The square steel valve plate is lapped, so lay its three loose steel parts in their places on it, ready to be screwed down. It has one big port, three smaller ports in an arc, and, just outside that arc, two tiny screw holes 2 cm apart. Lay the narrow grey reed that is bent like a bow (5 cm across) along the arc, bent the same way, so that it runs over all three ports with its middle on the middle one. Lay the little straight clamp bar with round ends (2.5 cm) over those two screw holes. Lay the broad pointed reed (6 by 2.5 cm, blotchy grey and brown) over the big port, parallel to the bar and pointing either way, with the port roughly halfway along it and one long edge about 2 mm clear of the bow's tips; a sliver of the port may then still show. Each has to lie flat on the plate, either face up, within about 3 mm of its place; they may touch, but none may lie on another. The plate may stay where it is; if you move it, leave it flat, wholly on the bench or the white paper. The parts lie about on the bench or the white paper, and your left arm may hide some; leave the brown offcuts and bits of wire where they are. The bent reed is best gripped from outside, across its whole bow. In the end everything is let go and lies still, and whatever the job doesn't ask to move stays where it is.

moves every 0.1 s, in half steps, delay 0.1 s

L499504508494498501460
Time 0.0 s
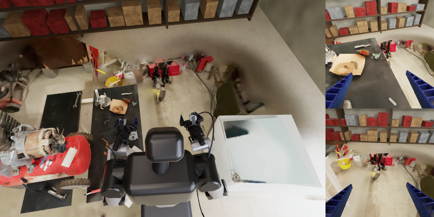C560 R539788407479525595597497522104e570780278 L430787400510525596599501490103e422784270

L498508516488498500460
L495512538478494501460e476508578
L491524553466490502467e465504616
L491526567453488502479
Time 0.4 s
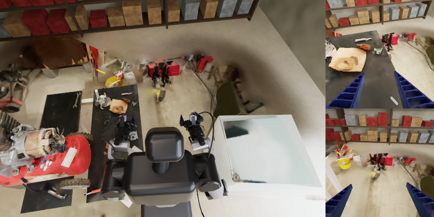C560 R539788407479525595597497522104e570780278 L428792406505542591600500495045e420784285

L485534571441484501492
L475532555438480498500e480444685
L467536534434478498500e479422663
L458540501430476495500
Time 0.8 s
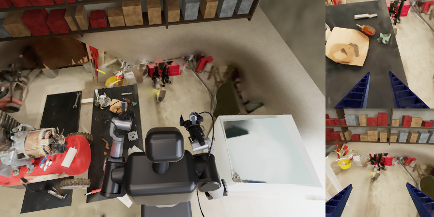C560 R539788407479525595597497522104e570780278 L423801416495578562600500508038e417776317

L456538478431472489500
L444540448429468485500
L443538428430466481500
L447532425440470480500e432406542
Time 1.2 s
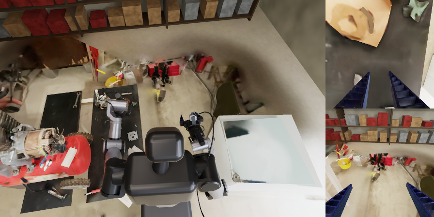C560 R539788407479525595597497522104e570780278 L415809407499599515596497529038e415759337

L437528425447474487500
L466524447465482487500
L480516467479488491500
L492508485491494495500
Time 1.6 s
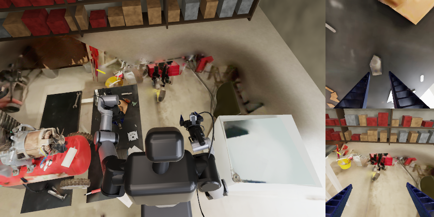C560 R539788407479525595597497522104e570780278 L406814396506599488591500542038e409748343

hold
hold
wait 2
L500506500
L502512498
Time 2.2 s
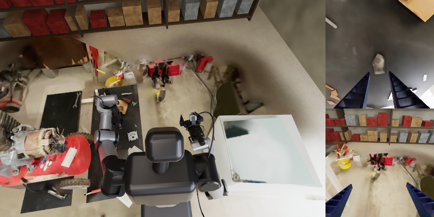C560 R539788407479525595597497522104e570780278 L406814395507599488590499544038e409746343

L502514496
L502516496
L502516500
L500514498
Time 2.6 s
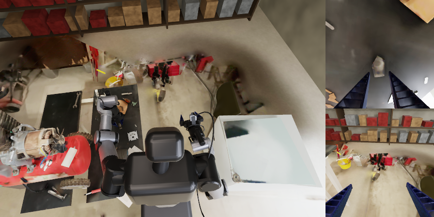C560 R539788407479525595597497522104e570780278 L406817395507599488590499544038e409747343

L500510498e490494499
L500508498e488494498
L492508497
L500508500
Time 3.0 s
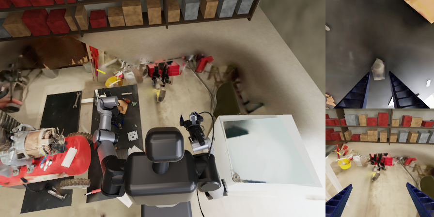C560 R539788407479525595597497522104e570780278 L406819395507599488590499544038e408746343

L500506498
L502504500
L502504500
L502506498
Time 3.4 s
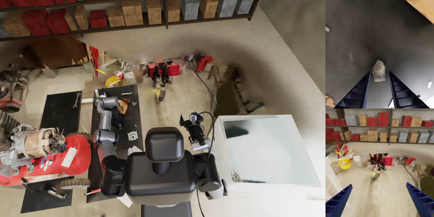C560 R539788407479525595597497522104e570780278 L406819395507599488590499544038e408746343

L502508498
L500500500
hold
hold
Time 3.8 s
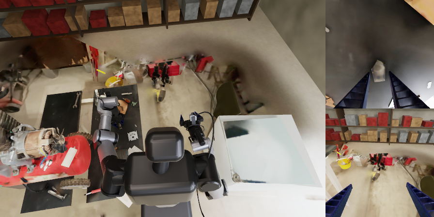C560 R539788407479525595597497522104e570780278 L406819395507599488590499544038e408746343

hold
L500502500500500500494
L500502500500500500494
L500502500500500500488
L502502498500500500488
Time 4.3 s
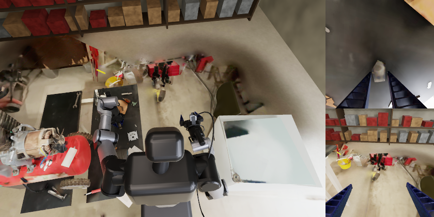C560 R539788407479525595597497522104e570780278 L406819395507599488590499544029e408746343

L502502498500500500491
hold
hold
hold
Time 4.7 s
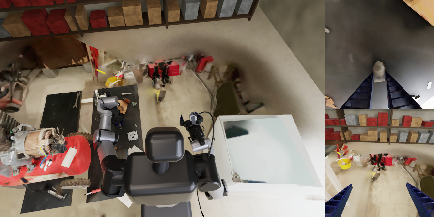C560 R539788407479525595597497522104e570780278 L406819395507599488590499544024e408746343

L500502498500500500507
hold
hold
hold
hold
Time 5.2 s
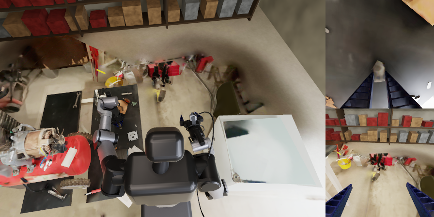C560 R539788407479525595597497522104e570780278 L406819395507599488590499544024e408746343

L500488498
L500472498
L504456497498510498500
L511452493496520498500
L522462487490538497500
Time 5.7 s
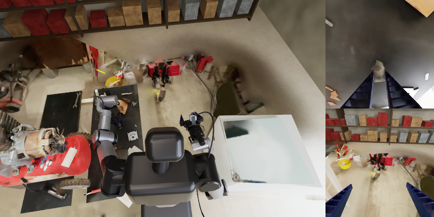C560 R539788407479525595597497522104e570780278 L408813394508599485593498538024e407744343

L527476477486554498500
L533488466484566502500
L535494460485576504500
L542496459489582505500
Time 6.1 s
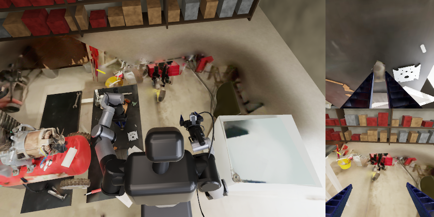C560 R539788407479525595597497522104e570780278 L416810387500596473600498492024e407739345

L542496459491584505500
L544500459498586502500
L546500459504584501500
L546510457507582495500e468492486
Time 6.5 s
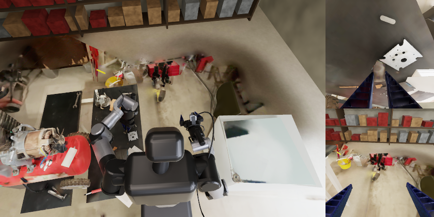C560 R539788407479525595597497522104e570780278 L425810379483596477577499436024e404738344

L548518460507582491500e468486486
L537522464507568493500
L534524470505556491500
L519518480503538492500
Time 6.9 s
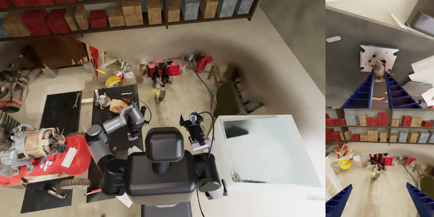C560 R539788407479525595597497522104e570780278 L434814371481598491536498407024e399737342

L511510489502522496500e490474501
L504510497502510498500e497470508
L498510502
L498508500
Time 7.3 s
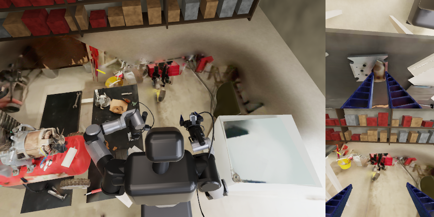C560 R539788407479525595597497522104e570780278 L436817370482598494527499404024e398735341

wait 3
L498500502
hold
hold
Le501490504
Le501490504
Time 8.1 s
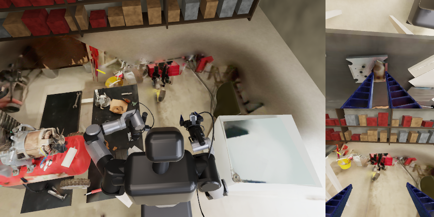C560 R539788407479525595597497522104e570780278 L435818370482598494527499404024e397735341

hold
hold
hold
L500500500500500502514
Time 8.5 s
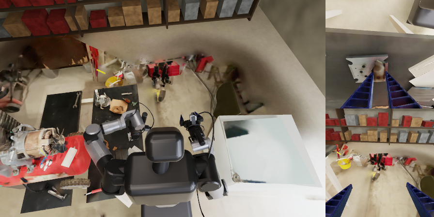C560 R539788407479525595597497522104e570780278 L435817370482598494527499404024e397734341

L500500500500500502507
hold
hold
hold
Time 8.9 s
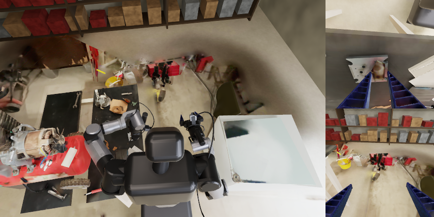C560 R539788407479525595597497522104e570780278 L435817370481598494527499404031e398734342

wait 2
L500486500
L500472502
L501460522499488508500
L503458541496476518500
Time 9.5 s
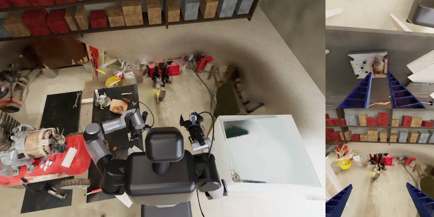C560 R539788407479525595597497522104e570780278 L435812372477597491533499405031e401731344

L509474568499466506507e559468540
L510490582503460494507e545470528
L500508591504462497500
L507524586502470498500
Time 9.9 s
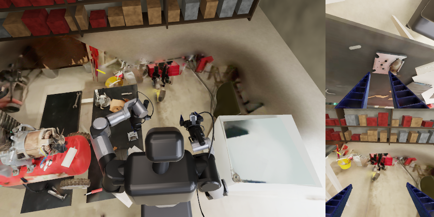C560 R539788407479525595597497522104e570780278 L437810386480597487553499415037e413729350

L504526563497480506500
L500524544493486511500
L499514522495492507500
L493502507499494504500
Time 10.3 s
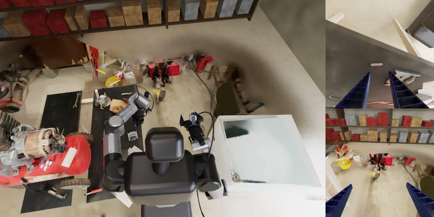C560 R539788407479525595597497522104e570780278 L438815396477596482561499421037e428732354

L494498501
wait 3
L498506500
L498512500
L500516500
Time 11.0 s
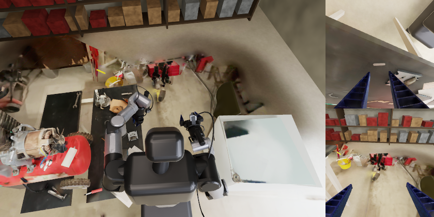C560 R539788407479525595597497522104e570780278 L437816396477595482562500421037e430733354

L500518500
L500514500
L500510500
L500510500
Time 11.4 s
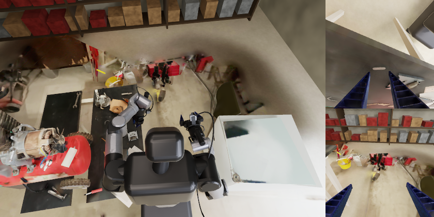C560 R539788407479525595597497522104e570780278 L437818396477595482562500421037e431734353

L500510500
L500508500
L500506500
L500506500
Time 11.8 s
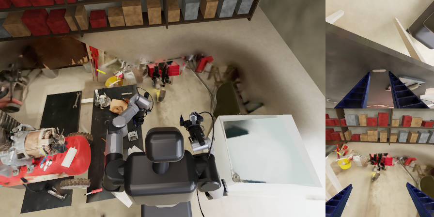C560 R539788407479525595597497522104e570780278 L437819396477595482562500421037e432734353

L500508500e508494501
L500508502
L500500500
L500500500
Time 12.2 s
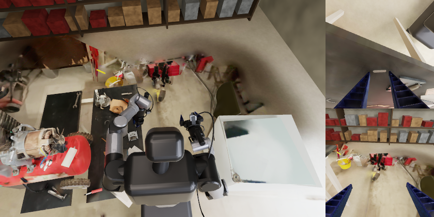C560 R539788407479525595597497522104e570780278 L437819396476595482562500421037e432733354

hold
hold
L500502500500500500494
L500502500500500500494
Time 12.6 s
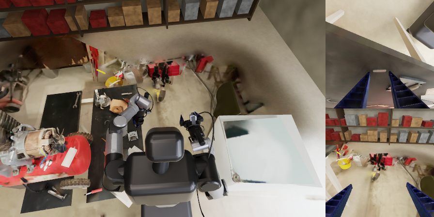C560 R539788407479525595597497522104e570780278 L437819396476595482562500421036e432733354

L502502500500500500488
L502502500500500500488
L502502500500500500492
hold
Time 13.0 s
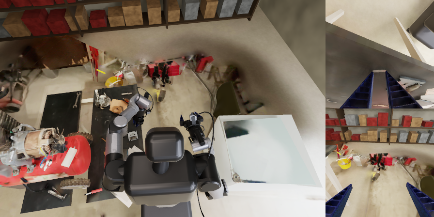C560 R539788407479525595597497522104e570780278 L437819396476595482562500421024e432733354

hold
hold
L500502500500500500507
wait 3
L500488500
L500472500
L499458494500488498500
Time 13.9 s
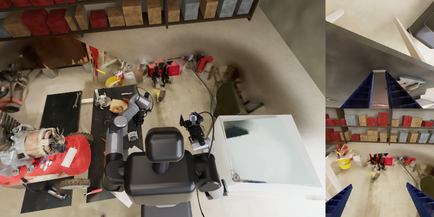C560 R539788407479525595597497522104e570780278 L437817396476595481562500422024e431732354

L499452490500476498500
L494464481500458500500
L493478473500442498500
L490490466498434498500
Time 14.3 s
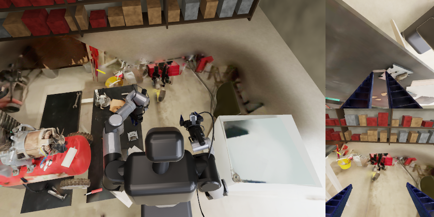C560 R539788407479525595597497522104e570780278 L436810392483596476583500444024e425728354

L488498464498430498500
L491506463498430498500
L489510462500430498500
L492522467500436498500e433498475
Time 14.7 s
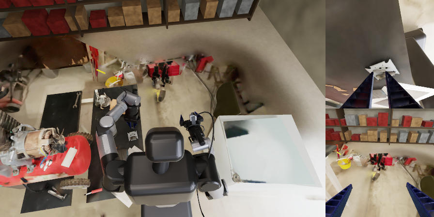C560 R539788407479525595597497522104e570780278 L433811384501596471600499501024e412729350

L492532469500442498500e441502474
L491530477500460500500
L496520483498476500500
L503514494500490498500
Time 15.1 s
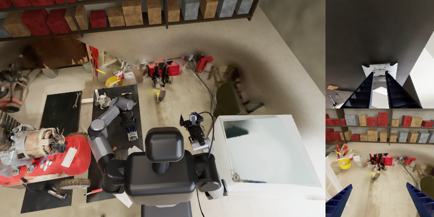C560 R539788407479525595597497522104e570780278 L432816380508595471597500526024e404730346

L500514498
L500508500
hold
hold
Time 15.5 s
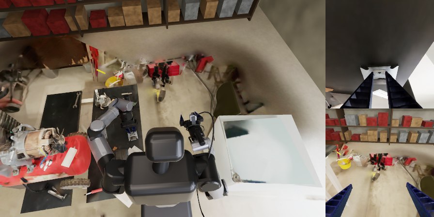C560 R539788407479525595597497522104e570780278 L432817380509595472596499527024e403730346

hold
L500500500500500500514
L500500500500500500507
hold
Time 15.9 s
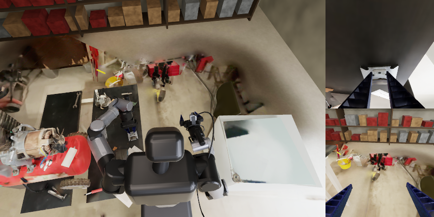C560 R539788407479525595597497522104e570780278 L432817380509595472596499527034e403730346

hold
hold
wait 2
L500488500
L500476500
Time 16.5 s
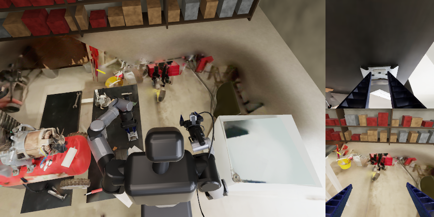C560 R539788407479525595597497522104e570780278 L432817380509596472596499527032e403730346

L487466506500496500500
L474460513498494500500
L444470525498486500527
L427480535500480500527
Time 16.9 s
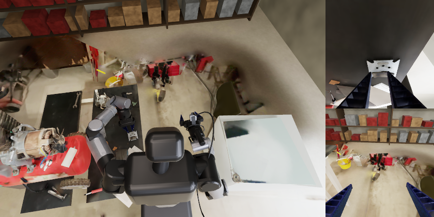C560 R539788407479525595597497522104e570780278 L427811383511595472595499531042e402728346

L408490539502476502516
L404496544506474503500
L397498545511474505500
L395498545517472510500
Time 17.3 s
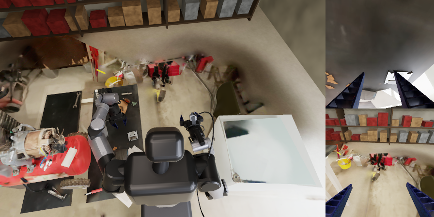C560 R539788407479525595597497522104e570780278 L407810391513597477589499546058e404728347

L395504547524472515500
L397512545526474519500
L409520535524480519500
L425526531522482517500
